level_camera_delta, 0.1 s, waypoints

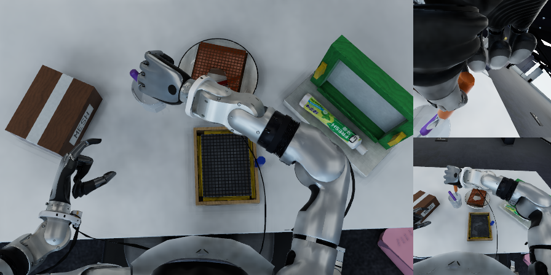R -85 748 312, -10 86 50, 96 21 -16, 16, tips 8 -78 134, 6 -107 134, 13 -74 87, 27 -78 83, 40 -81 75. L -195 822 170, 87 26 42, -41 -11 91, 57, tips -9 61 136, -10 133 133, 5 79 82, 19 82 79, 34 82 75. Camera 947, 0 97 25, 100 0 0

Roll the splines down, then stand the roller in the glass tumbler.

R495534504499501500484t500501500i500500500 L500500500499499500503t500501500i500499500
